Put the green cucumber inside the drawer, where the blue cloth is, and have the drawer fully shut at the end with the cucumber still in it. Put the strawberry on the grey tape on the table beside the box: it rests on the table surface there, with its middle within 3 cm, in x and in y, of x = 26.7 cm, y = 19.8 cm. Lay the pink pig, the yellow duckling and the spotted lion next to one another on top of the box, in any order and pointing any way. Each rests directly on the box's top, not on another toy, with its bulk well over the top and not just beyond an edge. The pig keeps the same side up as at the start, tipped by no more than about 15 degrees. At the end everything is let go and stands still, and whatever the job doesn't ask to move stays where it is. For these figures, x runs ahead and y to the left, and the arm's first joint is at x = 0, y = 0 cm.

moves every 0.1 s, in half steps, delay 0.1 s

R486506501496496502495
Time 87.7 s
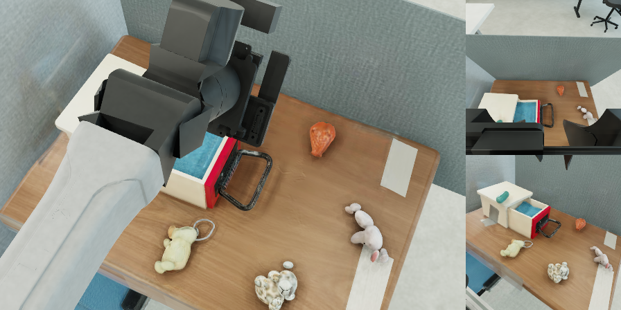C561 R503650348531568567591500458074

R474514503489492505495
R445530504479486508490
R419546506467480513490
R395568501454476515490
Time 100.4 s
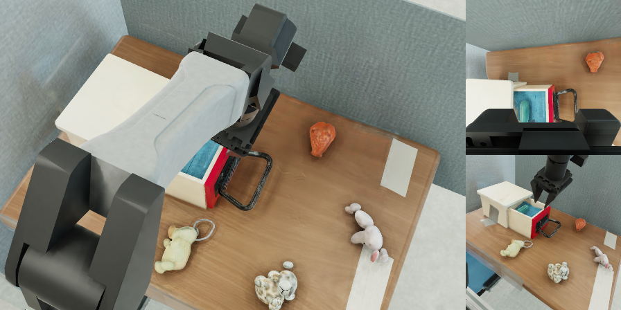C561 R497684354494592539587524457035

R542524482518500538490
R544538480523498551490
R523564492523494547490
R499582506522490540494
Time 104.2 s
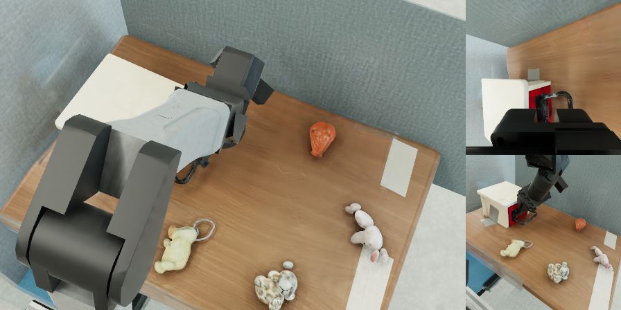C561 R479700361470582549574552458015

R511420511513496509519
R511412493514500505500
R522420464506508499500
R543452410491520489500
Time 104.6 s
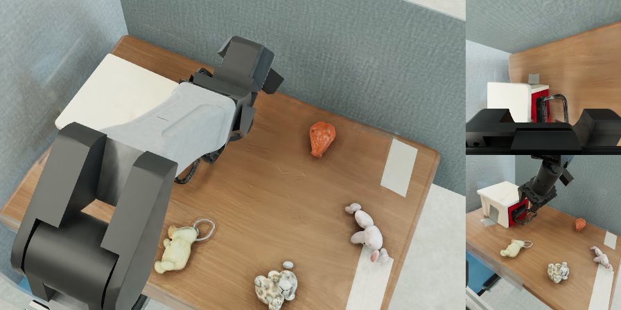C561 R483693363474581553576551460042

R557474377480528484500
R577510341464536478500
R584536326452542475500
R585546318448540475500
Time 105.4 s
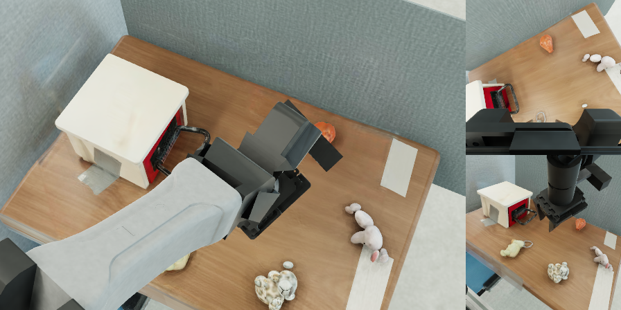C561 R506688330515589544566524429043

R545532360453524489500
R528528386460518494500
R514524403466512499500
R500522422472508503500
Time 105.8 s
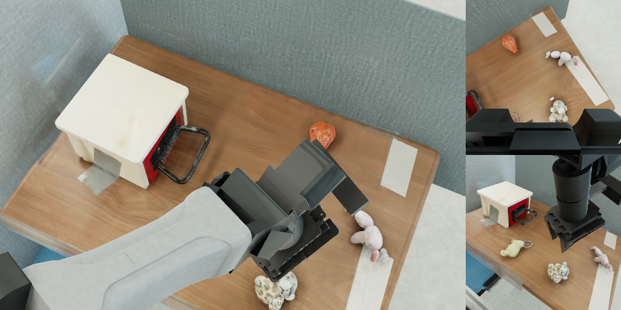C561 R515690316528591529557509418043

R497516433475506506500
R490516443477502508500
R485514448479502508500
R483514452481502510500
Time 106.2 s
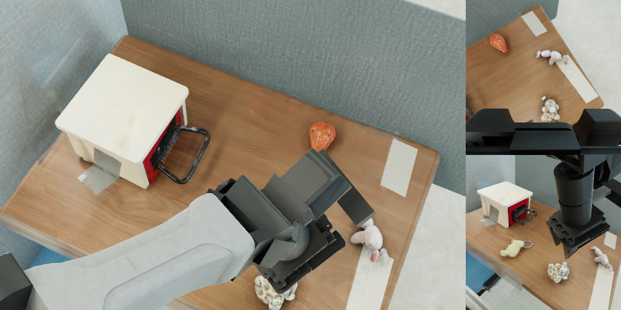C561 R517691313531592525555504417043

R481514454483502510500
R481514454483502510500
R481514454483500510500
R480514458483500510500
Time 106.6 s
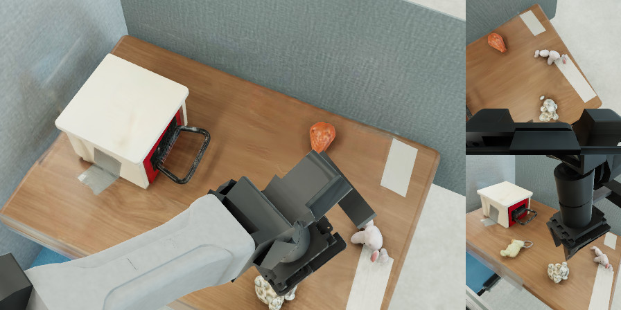C561 R518691311531592523554503416043

R481510470487500509500
R486506482491500507500
R491504491
R496502498
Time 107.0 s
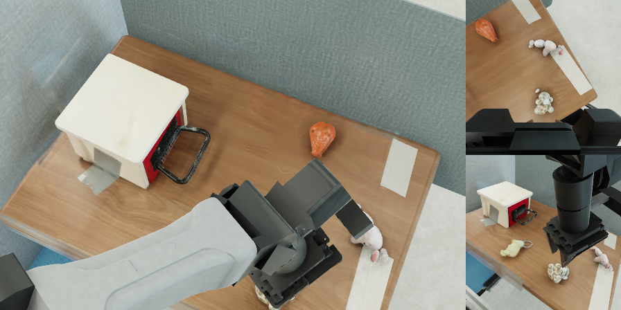C561 R515692307528594518555500416043

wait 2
R504500502
R504500502
R504500502
R504500504
R504500504
R504500504
R502500504
R507516507502500498531
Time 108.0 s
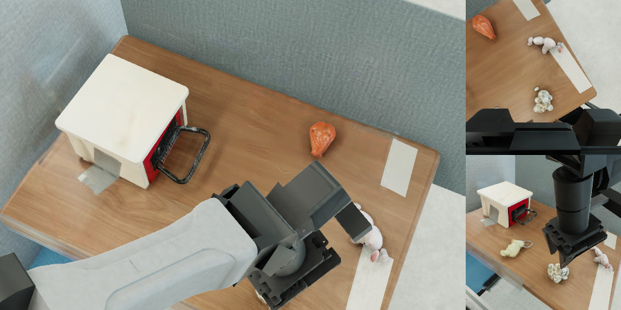C561 R515692306527595517554499416043

R513534511502500498531
R517560514502500498519
R517578514
R515572512
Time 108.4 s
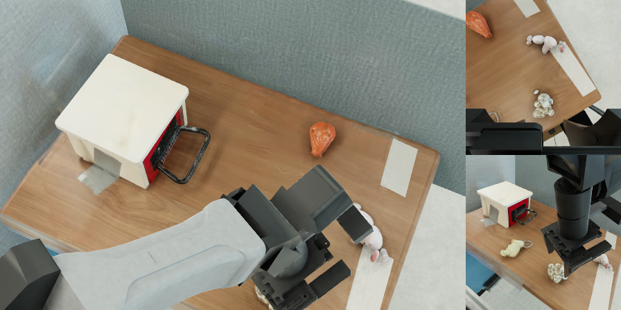C561 R516698307526595516554499416075

R517556514505502494500
R519536514507502493500
R517526514507502493500
R513520509505500494500
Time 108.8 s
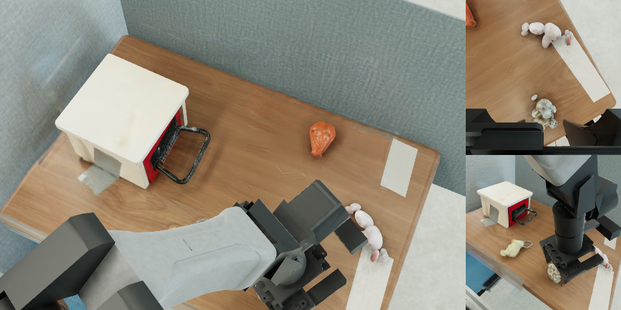C561 R516708308525595515554499416074

R507516507
R504510504
R502506502
R500506500
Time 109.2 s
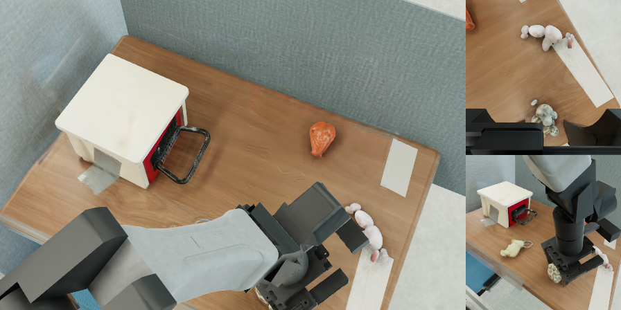C561 R518710309527595517554499416074

R498506500
R498506500
R496504498
hold
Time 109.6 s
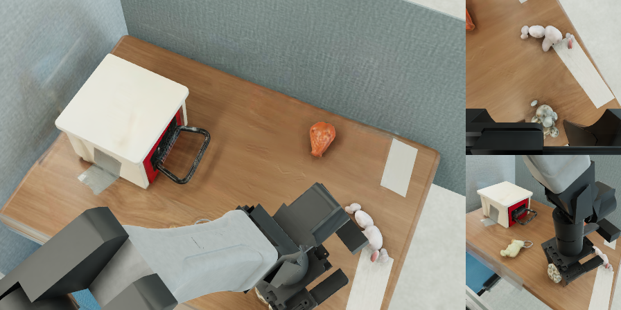C561 R518710309527595517554499416074

hold
hold
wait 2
R502498502502500500495
R502498502502500500495
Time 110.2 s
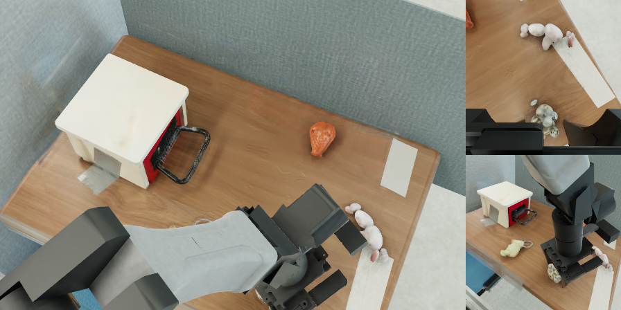C561 R518710308527595517554499416073

R502498502502500500490
R502498500500500498490
R502498500500500498495
R500498500500500498490
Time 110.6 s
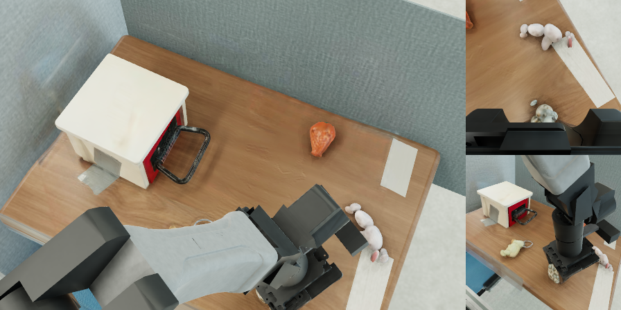C561 R518710308527595517554499416055

R500498502500500500490
R500500500500500500490
R500498502500500500490
R500498502500500500490
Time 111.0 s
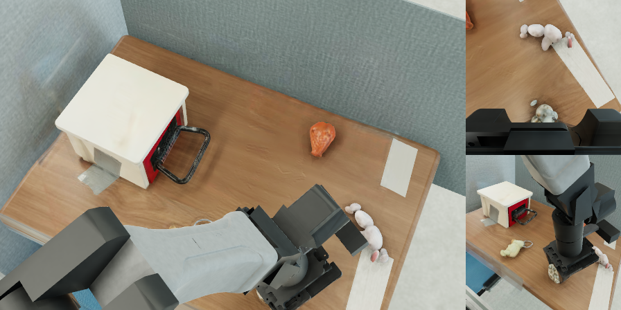C561 R518710308527595517554499416044

R500498502500500500490
R500498502500500500495
R500498500500500500495
R500498500500500500495
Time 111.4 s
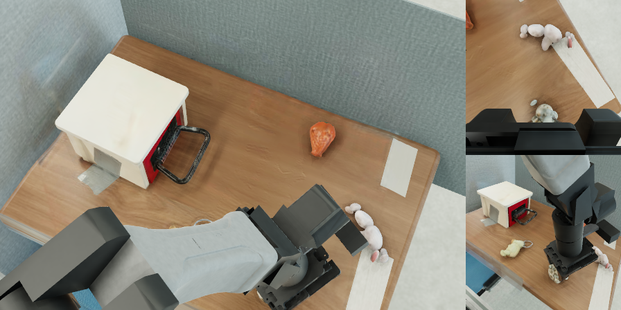C561 R518710308527595517554499416039

R500498500500500500505
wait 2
R500478502
R498458502
R486422523502492500500
R473396545502486500500
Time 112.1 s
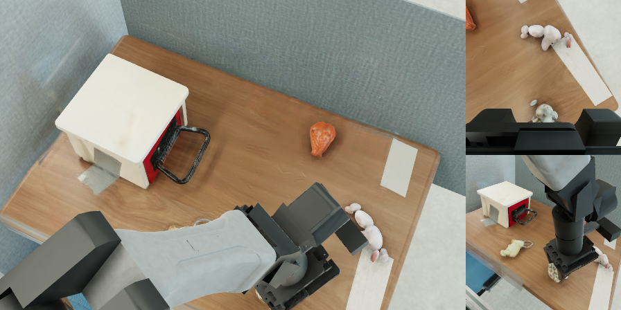C561 R517707308527595517554499416039

R446392573500474502500
R425402587496468504500
R409424587491464507500
R405438587489464507500
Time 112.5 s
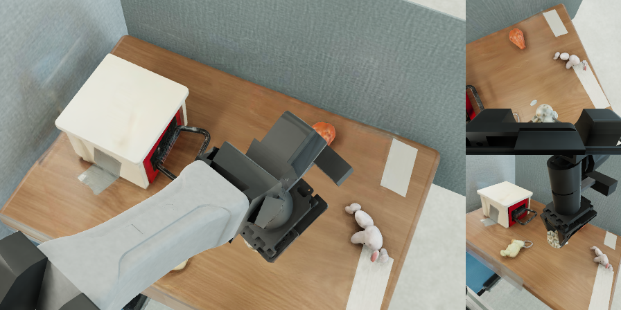C561 R511689324527593527568501427039

R408450589487464507500
R412462593485462505500
R412470597488462503500
R413474600488460501500
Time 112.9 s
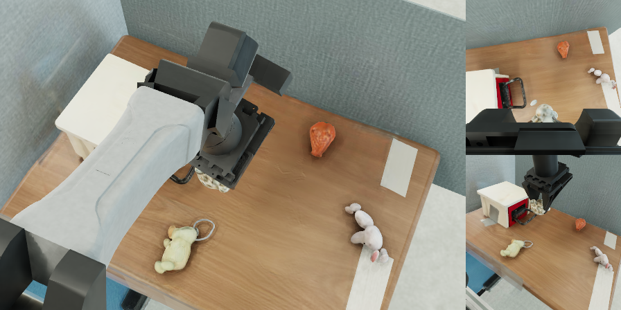C561 R496679343519593531584502446039

R415480604490460501500
R417486608490458499500
R419500606490458499500
R419512604490456499500
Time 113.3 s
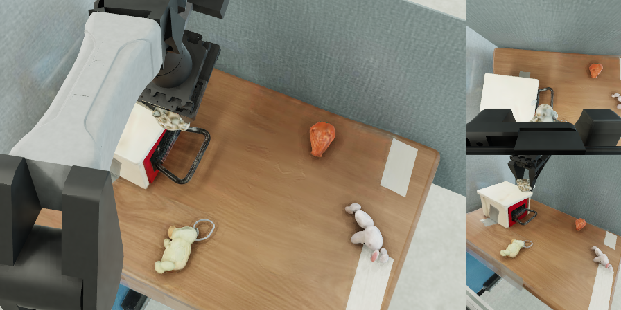C561 R481674363511593534594501466039

R431528585490460499500
R441540570490464499500
R462550540490474499500
R475554526492480499500
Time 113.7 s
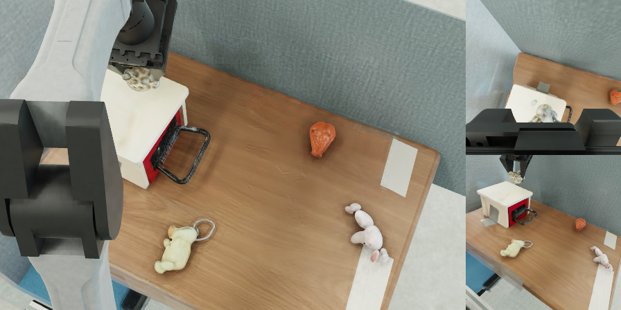C561 R470676379506594535599500484039

R487550513494486499500
R495546512498490500500
R495544510498494500500
R493544505496494500500
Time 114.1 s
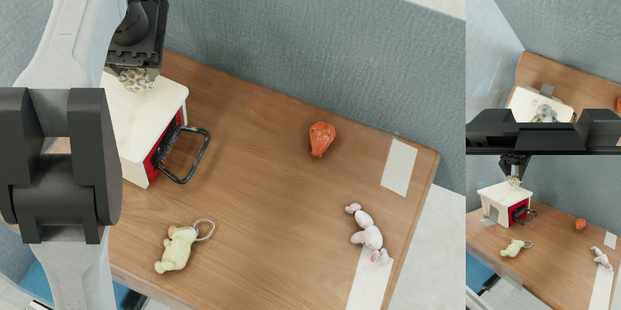C561 R469680380504594533599499489039

R495536506
R495532508
R494530503496494500500
R494530503496496500500
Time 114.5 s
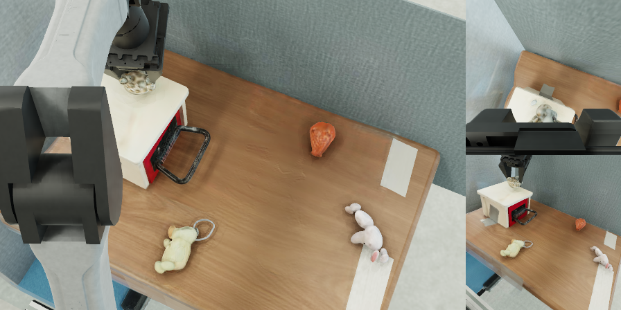C561 R469681381504594534599499489039

R494530501496496500500
R496530502496496500500
R496526502496496500500
R498516502
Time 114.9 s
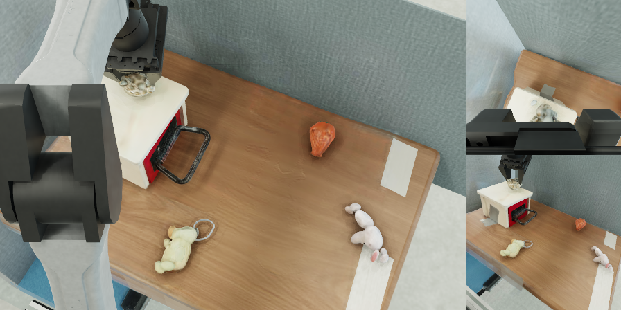C561 R468684381504594533600499490039

R498504502
hold
hold
hold
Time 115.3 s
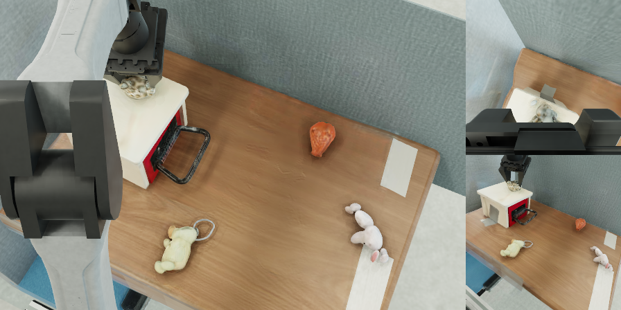C561 R468685381504594532600499491039

hold
R500498498500500502521
R500498498500500502521
R500498498500500500515
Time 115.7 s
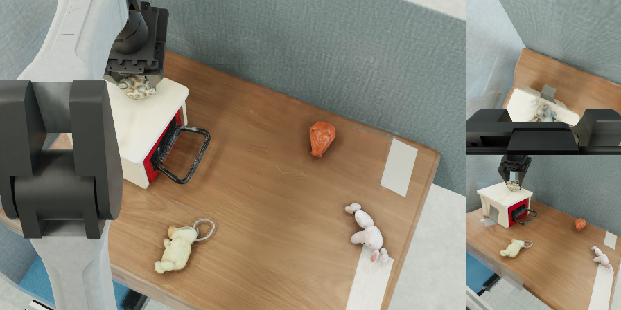C561 R468685381504595532600499492054

hold
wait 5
R502478500
R502460500
R500436496
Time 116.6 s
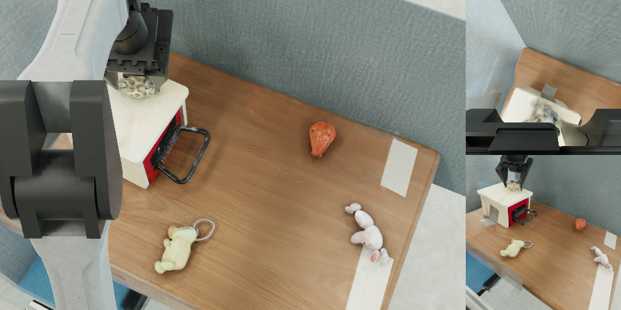C561 R468685381503595532600499492060

R500418496
R519416470500494500500
R538418444498488502500
R573438413496480502500
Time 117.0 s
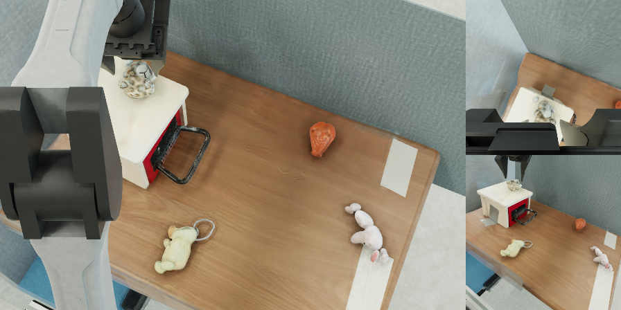C561 R468676381503594533600499494060

R609454399498474500500
R630482393498468500500
R631502403498462500500
R623516414500458502500
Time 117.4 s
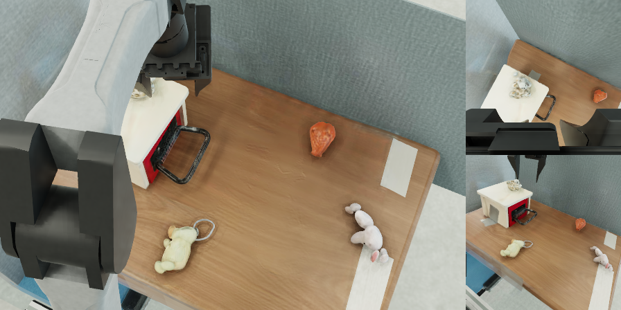C561 R486670366500595532600499502060

R620522424504454500500
R620524428506452501500
R622524432508452499500
R623526436510452499500
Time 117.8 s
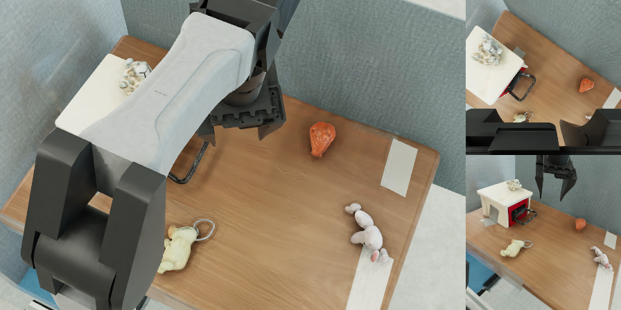C561 R507676351493596528598502517060

R623534436508452499500
R621546434504452502500
R619558434502452504500
R615552441502452502500
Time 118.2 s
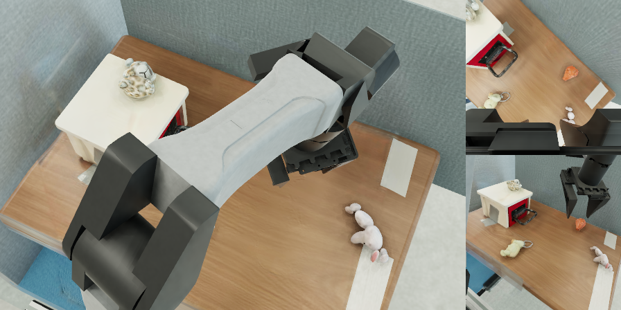C561 R528682339488595529594502534060

R612540447506454501500
R595528459506460499500
R578524466506466499500
R553518475504472500500
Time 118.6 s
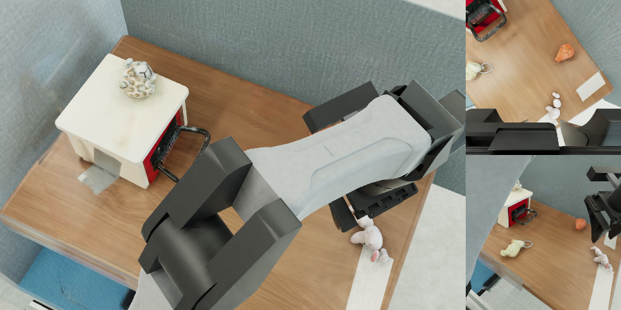C561 R546690329482595527587502549060

R536514484502478502500
R523510490502486502500
R517506494502490502500
R509502495502494504500
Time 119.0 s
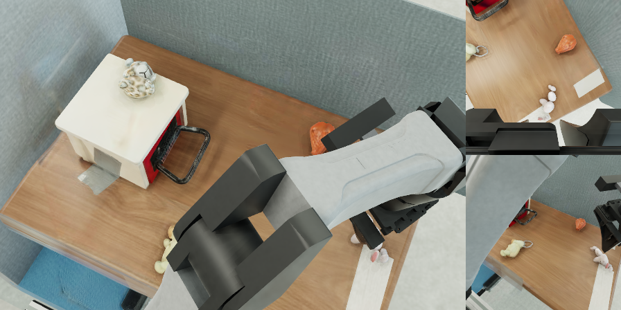C561 R552693326480595526581501558060

R508500497
R506500499
R504500498
R504502498
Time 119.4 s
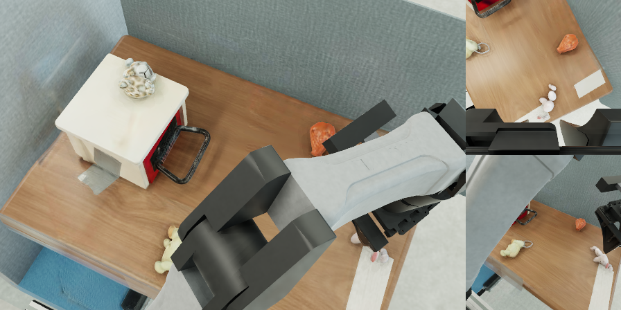C561 R553693326479594525580502560060

R504502500
R504502498
hold
hold
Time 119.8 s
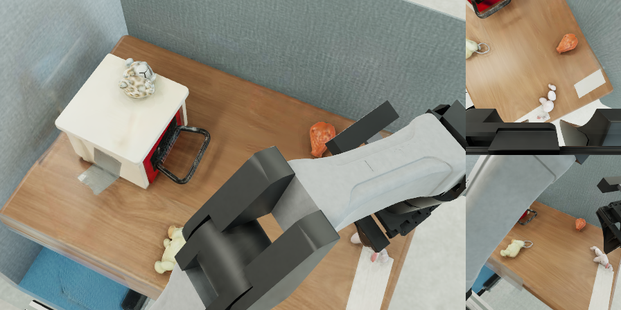C561 R553693326478594526580502560060

hold
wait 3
R503518506
R507534511
R510560517
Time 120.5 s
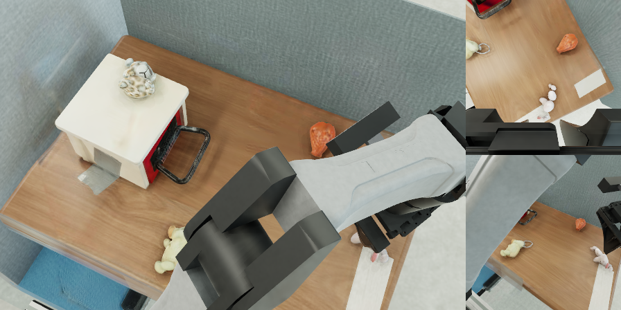C561 R553694326477594526580503560060

R512578521500502498500
R506578517
R503570510
R503550510
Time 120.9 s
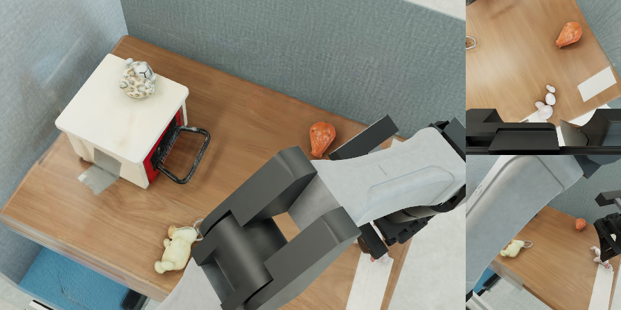C561 R555704327477594525580504559060

R503536510
R503526510
R497524508
R495520506
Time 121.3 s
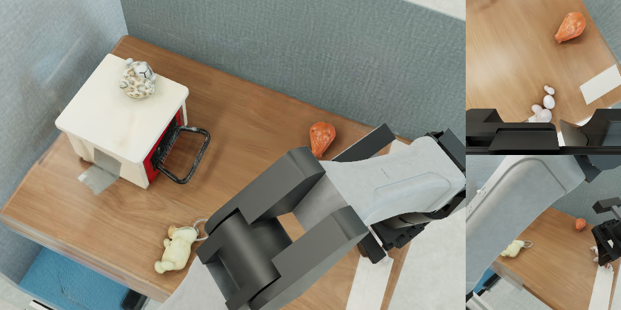C561 R556709327478594526581502559060

R492516503
R492514503
R490512503
R490512503
